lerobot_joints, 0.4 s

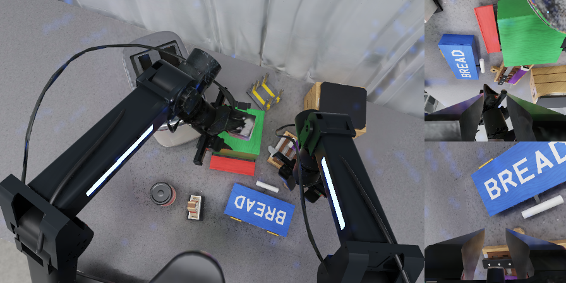R joints 12 135 108 -83 4 47, 358 -184 93, -36 -14 -92, 50 81 -32, 30. L joints -19 125 111 -64 35 72, 412 9 198, -6 -60 -80, 100 -6 -3, 31. Camera 245 5 797, 25 7 -97, 27 -96 0
{"right_j1.pos": 12.0, "right_j2.pos": 135.2, "right_j3.pos": 107.8, "right_j4.pos": -82.8, "right_j5.pos": 4.2, "right_j6.pos": 47.0, "right_grip.pos": 35, "left_j1.pos": -18.6, "left_j2.pos": 125.4, "left_j3.pos": 110.7, "left_j4.pos": -63.8, "left_j5.pos": 35.4, "left_j6.pos": 71.6, "left_grip.pos": 37}

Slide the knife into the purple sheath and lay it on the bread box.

{"right_j1.pos": 11.5, "right_j2.pos": 136.0, "right_j3.pos": 108.5, "right_j4.pos": -82.2, "right_j5.pos": 8.4, "right_j6.pos": 28.2, "right_grip.pos": 36, "left_j1.pos": -18.6, "left_j2.pos": 125.4, "left_j3.pos": 110.7, "left_j4.pos": -63.8, "left_j5.pos": 35.4, "left_j6.pos": 71.6, "left_grip.pos": 36}
